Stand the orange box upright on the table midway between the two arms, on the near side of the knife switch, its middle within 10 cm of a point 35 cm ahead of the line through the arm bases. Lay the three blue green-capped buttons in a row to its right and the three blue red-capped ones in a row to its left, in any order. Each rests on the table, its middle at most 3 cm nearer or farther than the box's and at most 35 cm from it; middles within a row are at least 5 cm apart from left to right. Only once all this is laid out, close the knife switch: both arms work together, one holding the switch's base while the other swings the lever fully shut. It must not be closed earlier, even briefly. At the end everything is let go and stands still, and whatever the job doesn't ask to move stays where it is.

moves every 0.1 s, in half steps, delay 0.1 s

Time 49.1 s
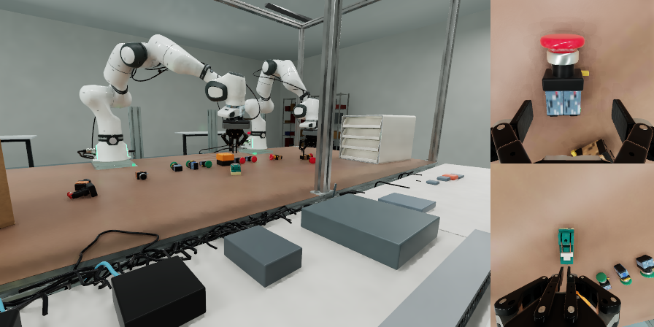C509 R484539546497596526401500489013e377427549 L599558622500600500402500518081e551410691

L509518489
L505510492
L500502496
L498496500
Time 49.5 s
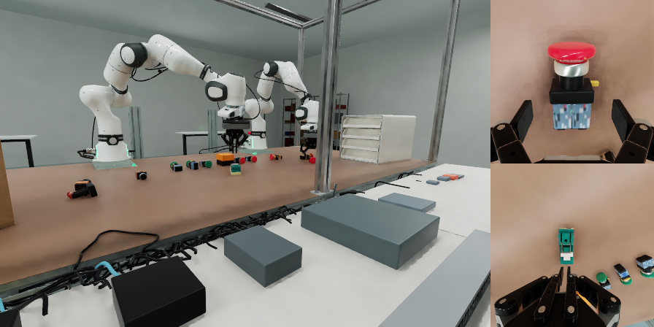C509 R484539546497596526401500489013e377427549 L600561620500600499402500518081e552413689

L498492502
L498492504
L498492504
L498492506
L498492506
L498492506
L498492506
L498494506
L496496506
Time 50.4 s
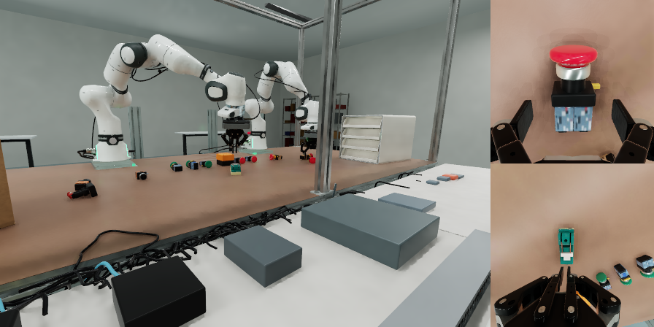C509 R484539546497596526401500489013e377427549 L600561619500600499402500518081e552413689

L495498508
L495500508
L495500508
L498500506
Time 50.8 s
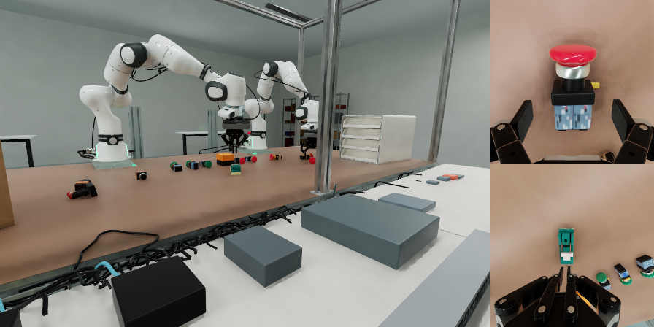C509 R484539546497596526401500489013e377427549 L600560619500600499402500518081e552412689

hold
hold
hold
hold
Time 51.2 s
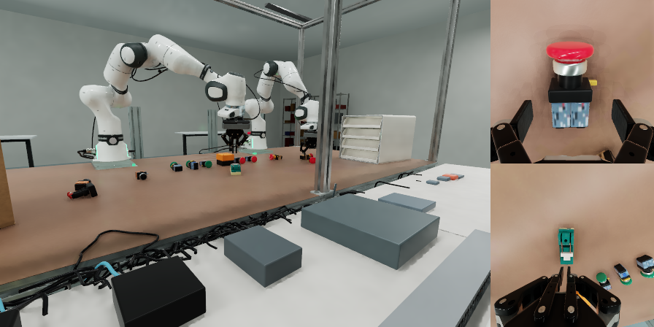C509 R484539546497596526401500489013e377427549 L600560620500600499402500518081e552412689

L500500500502500500460
L500500500502500500460
L502500498500500500460
L502500498500500498460
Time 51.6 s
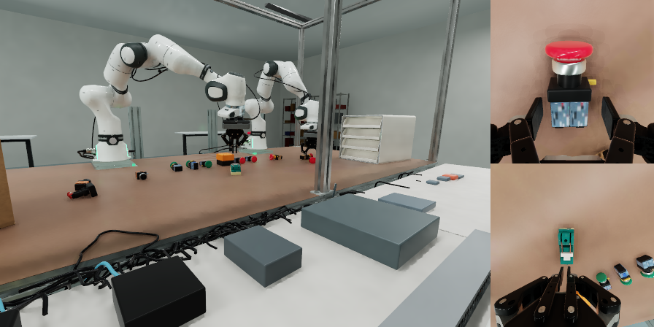C509 R484539546497596526401500489013e377427549 L600560620500600499402500518055e552412690

L502500498500500498460
L502500498500500498460
L502500498500500498463
L502500498500500498463
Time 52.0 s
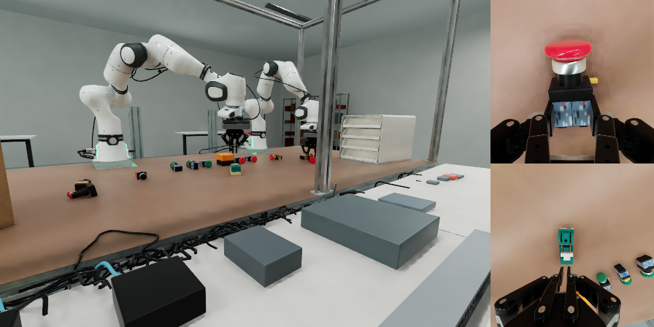C509 R484539546497596526401500489013e377427549 L600560620500600499402500518036e552412690

L502500498500500498463
hold
hold
hold
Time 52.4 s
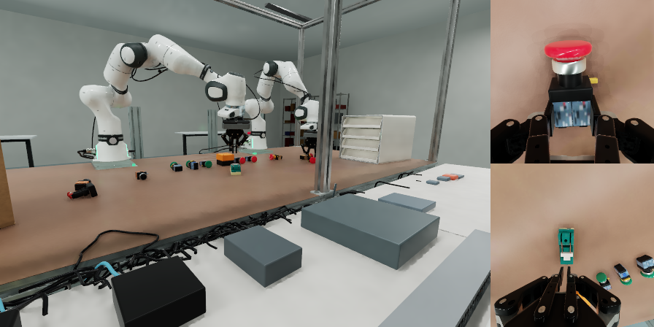C509 R484539546497596526401500489013e377427549 L600560620500600499402500518036e552412690

hold
L502476498
L502452498
L500422500500496500490
L496402506502494500490
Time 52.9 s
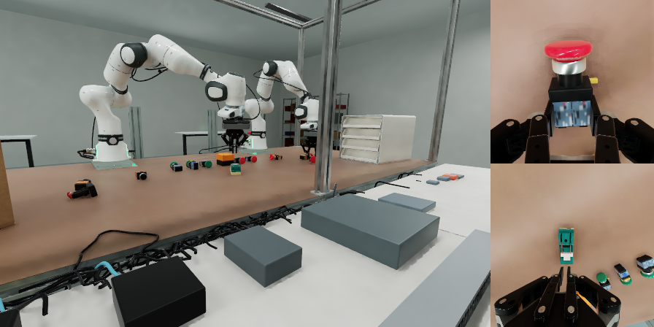C509 R484539546497596526401500489013e377427549 L600556619501600498402501518036e550410692

L469386515502482500490
L442380523504470500490
L399410536504464500490
L368442545504462500490
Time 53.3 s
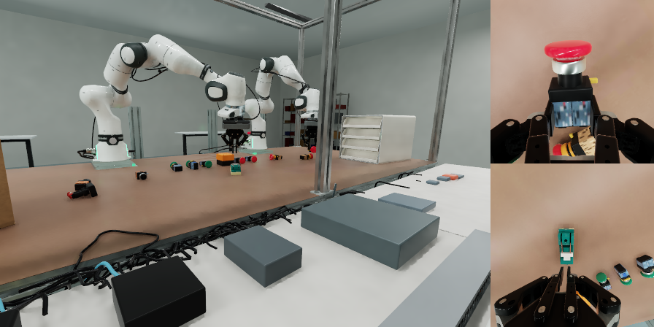C509 R484539546497596526401500489013e377427549 L597542618500600498400500508036e545404698

L349474552504464500490
L345494556504466500490
L349500552502468498490
L354500548500468496490
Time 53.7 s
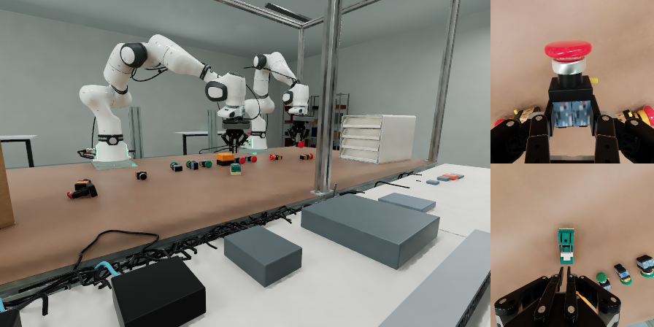C509 R484539546497596526401500489013e377427549 L575537623498600500401498488036e536397707

L356496544500468496490
L356492542498468496490
L356490542498468496490
L358490541498468496490
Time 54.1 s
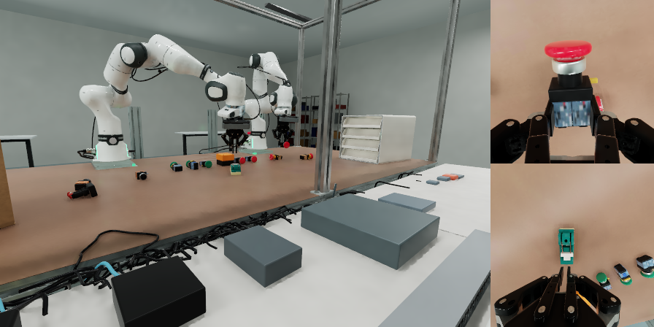C509 R484539546497596526401500489013e377427549 L551538628498600500404499471036e529394714

L358496541498466496490
L360500539498466496490
L383526533498464496490
L404552526496464496490
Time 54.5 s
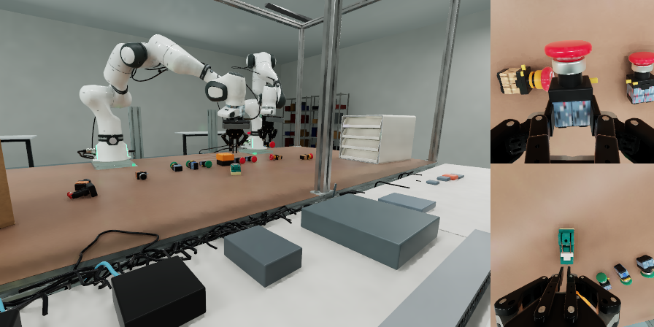C509 R484539546497596526401500489013e377427549 L526539634499600501412499452036e524392719

L444574518498472496490
L471594508498478498490
L490598499500488500490
L497596492502494500490
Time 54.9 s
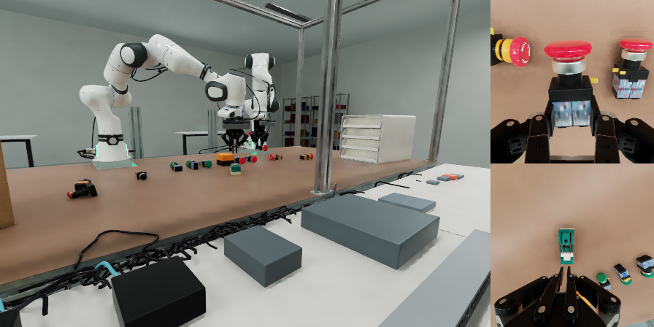C509 R484539546497596526401500489013e377427549 L519546638500600498419499441036e522393716

L499584490
L501568488
L499546482
L498528480
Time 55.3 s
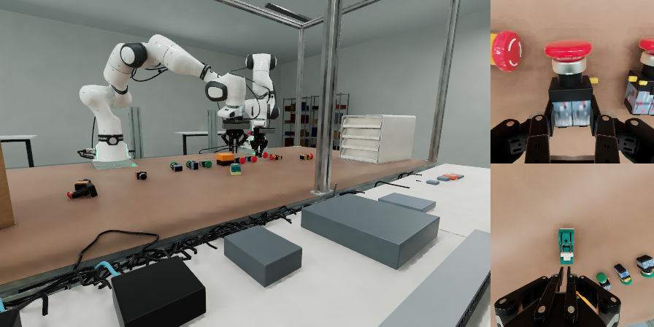C509 R484539546497596526401500489013e377427549 L519557639500600499420500439036e524396706

L498516480
L497512482
L497510484500500500525
L497510486500500500525
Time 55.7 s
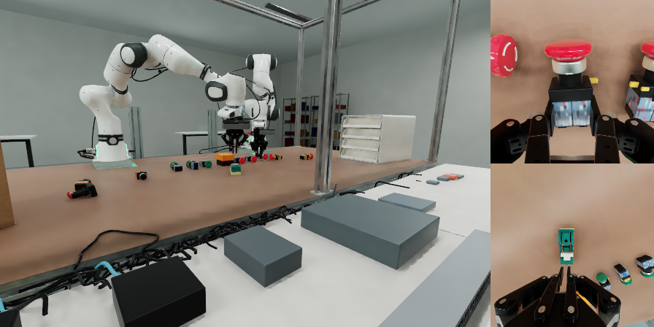C509 R484539546497596526401500489013e377427549 L519558638500600499420500439036e524398703

L499512490500500500525
L498510496500500500518
L500478500500500500505
L500446502
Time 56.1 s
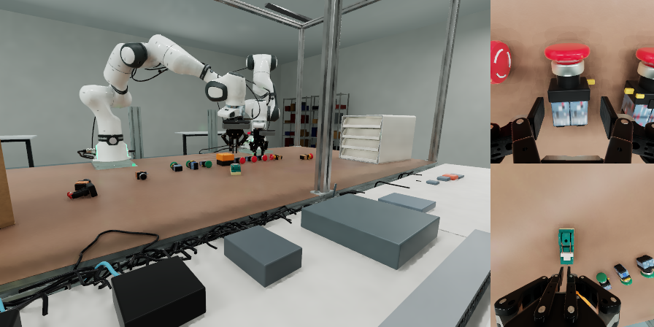C509 R484539546497596526401500489013e378427549 L519559636500600499420500439060e524398702

L500406500496504498500
L500370502492506497500
L486350477481514492507
L474346456469520487507
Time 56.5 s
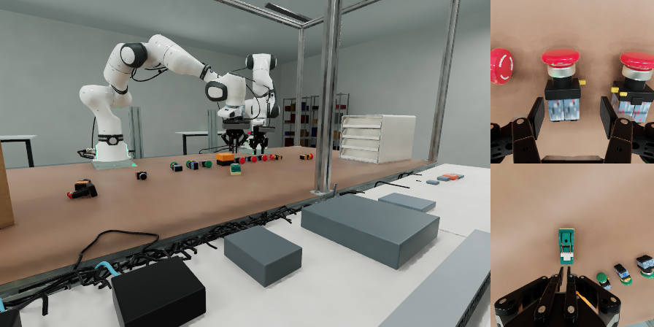C509 R484539546497596526401500489013e378427549 L518552633501600497420499441060e523396707

L456384428465524485507
L447426411467524485500
L441464391469522485500
L440486369471520488500
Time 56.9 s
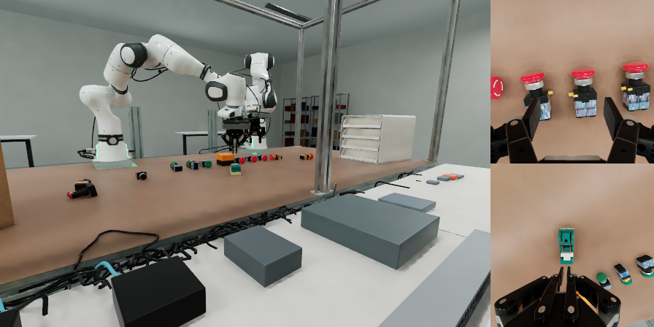C509 R484539546497596526401500489013e378427549 L511535620507597478413496451067e521393717

L438500352473520490500
L433508342473520492500
L431512338473520492500
L429510336473520490500
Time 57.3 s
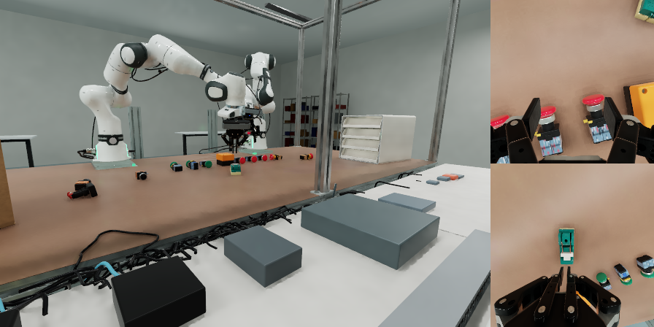C509 R484539546497596526401500489013e378427549 L502533601511592462408495462067e522397705

L427504336471520488500
L427496334469520487500
L429502336467520487500
L433512340465520487500
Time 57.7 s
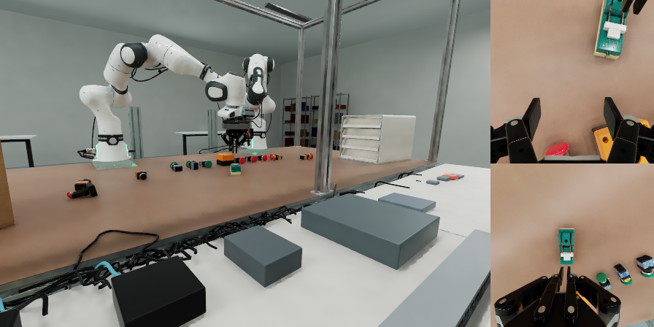C509 R484539546497596526401500489013e378427549 L492535579511585448404496473067e518406690

L447532367467520487500
L458550394471518490500
L472562425475514492500
L482562444477512492500
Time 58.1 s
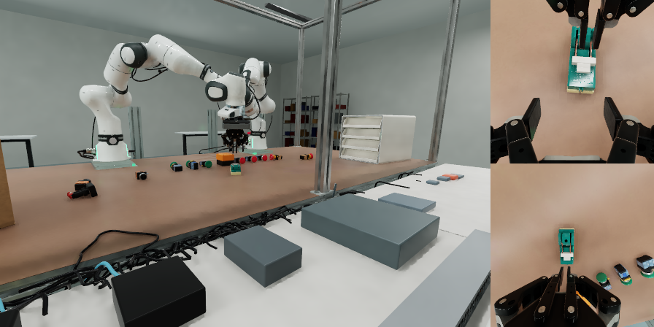C509 R484539546497596526401500489013e378427549 L485542563510575435401499484067e511417678

L487534461482506497500
L486506471488502499500
L486480477492500501500
L492466479494500502500
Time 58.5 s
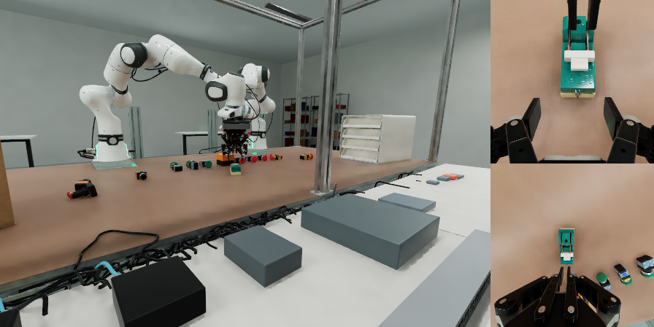C509 R484539546497596526401500489013e378427549 L484553560509571430401502488067e509424672

L493464481494500502500
L493466485
L495472492
L498478498
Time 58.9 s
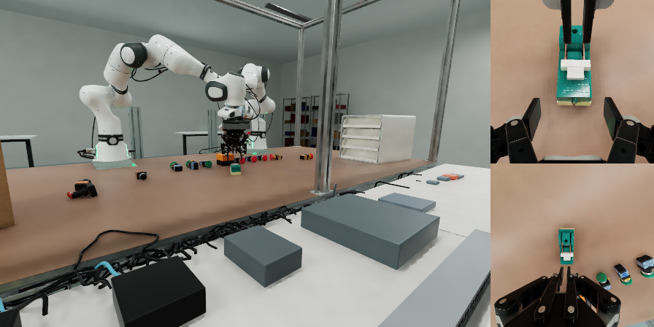C509 R484539546497596526401500489013e378427549 L483551557509570429401501488067e509425672

L502484502
L504490504
L505496508
L505500510
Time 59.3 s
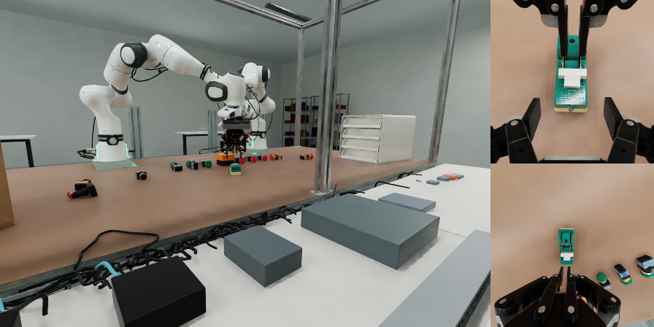C509 R484539546497596526401500489013e378427549 L483548556508569428401500488067e510424672

L503504510
L503502508
L502500504
hold
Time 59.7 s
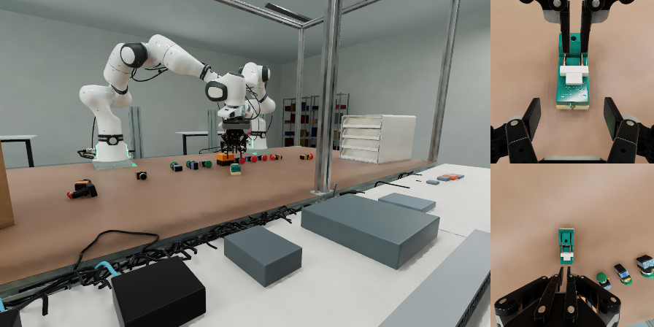C509 R484539546497596526401500489013e378427549 L483549557509569428401500488067e510424673

hold
hold
hold
hold
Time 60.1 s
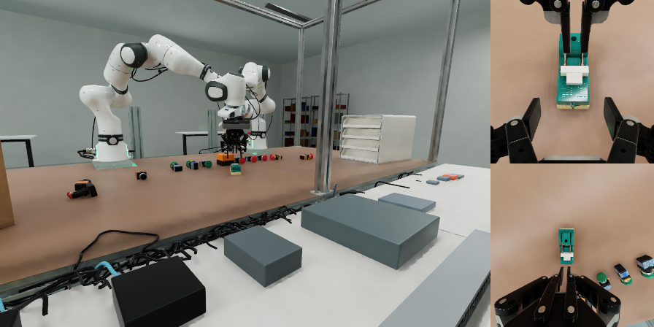C509 R484539546497596526401500489013e378427549 L483548557509569428401501488067e510423673

hold
L501518492
L501532484
L502544478500498502500
L500554472
L497556468
L493552459
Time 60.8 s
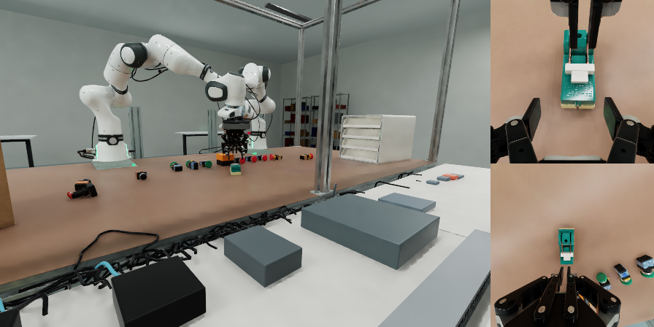C509 R484539546497596526401500489013e378427549 L485551557511569429401501487067e510425672

L489548457
L490544455
L489542457
L489540459
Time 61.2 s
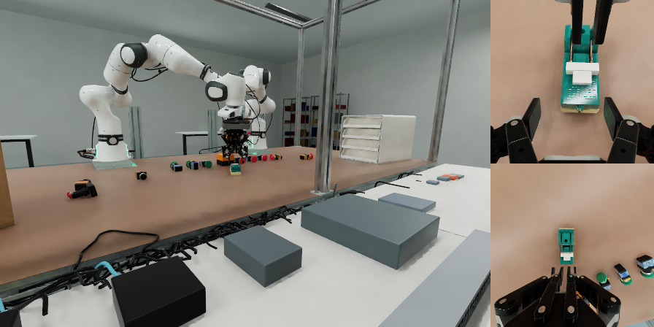C509 R484539546497596526401500489013e378427549 L485555554511569429401501486067e511429669

L489536463
L488532469
L488526473
L488522477
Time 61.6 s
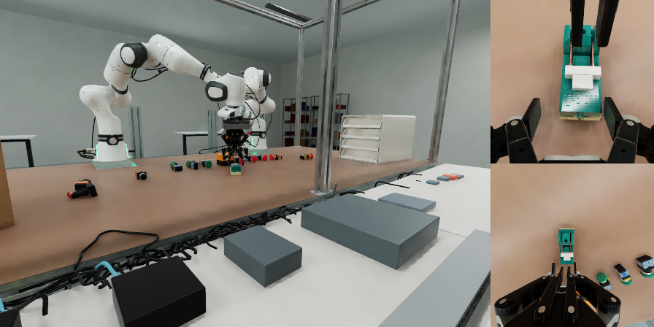C509 R484539546497596526401500489013e378427549 L486557552511569428401501486067e511431667

L488520479
L488520481
L488520481
L489520483
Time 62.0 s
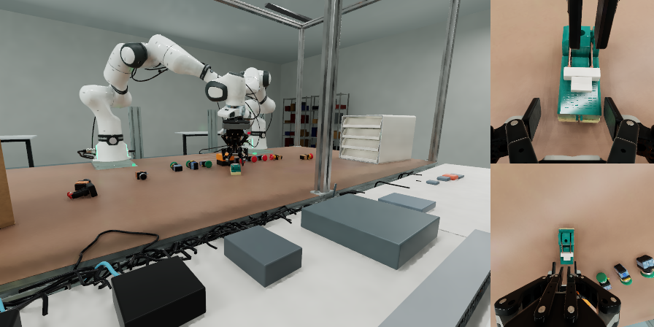C509 R484539546497596526401500489013e378427549 L485558551511569428401501486067e511432667

L491514485
L495506490500500502460
L497498494500500500460
L498494498500500500460
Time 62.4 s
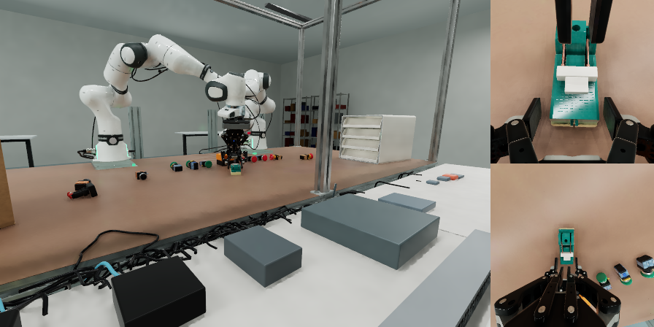C509 R484539546497596526401500489013e378427549 L484561549509569428401500487058e510436665

L500492502500500500460
L502494504500498500460
L502494502500498500460
L502494502500498500460
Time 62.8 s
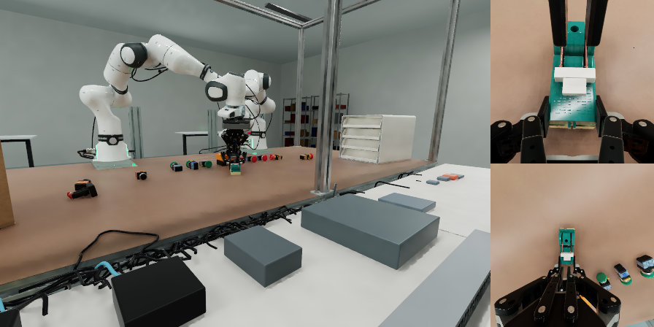C509 R484539546497596526401500489013e378427549 L484561549509569428401500488046e510436665

L502494502
L502494502
L502494502
L502494502
L502498506
L501502510
L501508514
L501512516
L501512516
L501512516
L501510516
L501510516
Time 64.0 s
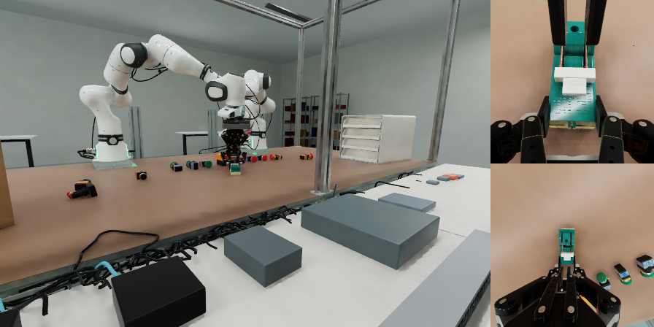C509 R484539546497596526401500489013e378427549 L484561549509569428401500487046e510436665

L501510516
L501510516
L501510516
L501510514
